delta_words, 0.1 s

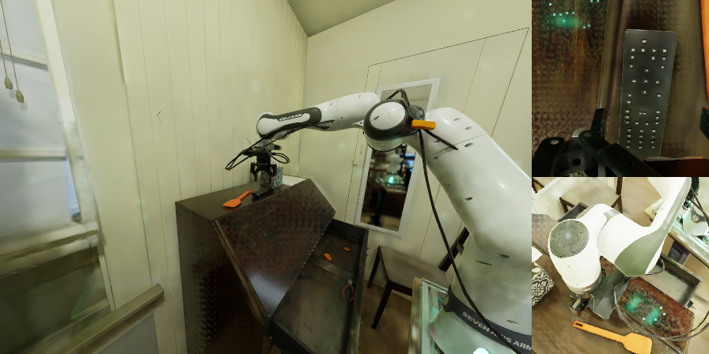R -8 184 778, 2 100 1, -89 1 46, 84. Camera 642, 1 19 98, 100 -4 0

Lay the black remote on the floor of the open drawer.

R right 3 up 1 away 1 tipnear 1 cw 1 tipleft 1
